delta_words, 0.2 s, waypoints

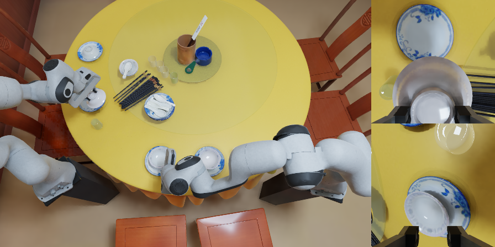R -109 1142 250, -27 85 46, -15 43 -89, 29. L -502 1068 611, 21 98 5, 59 -17 79, 43. Camera 1264, -1 92 39, 100 1 0

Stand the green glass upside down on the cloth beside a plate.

R left 21 down 31 away 3 tipnear 2 ccw 7 tipright 3 open 3 L left 26 down 30 away 32 tipnear 1 ccw 8 tipleft 4 close 13
